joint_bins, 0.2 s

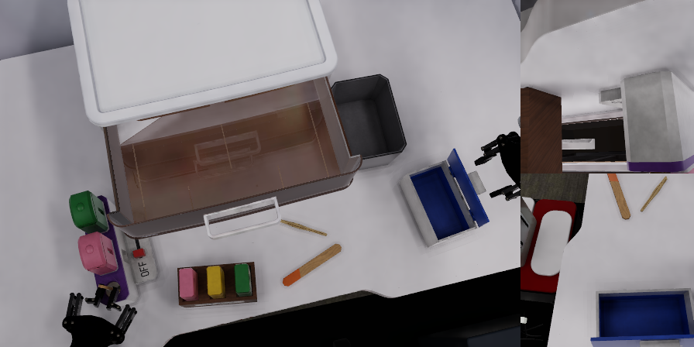R joints 28 79 -91 -43 73 90 -114, 312 -372 152, -4 32 -95, 99 13 0, 49. L joints 12 -115 99 24 -155 -75 -19, 264 245 101, 88 -41 -23, 43 90 1, 16. Camera 159 27 978, 27 -6 -96, -21 -98 0

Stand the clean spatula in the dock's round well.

128 128 128 128 128 128 128 204 128 128 128 128 128 128 126 122
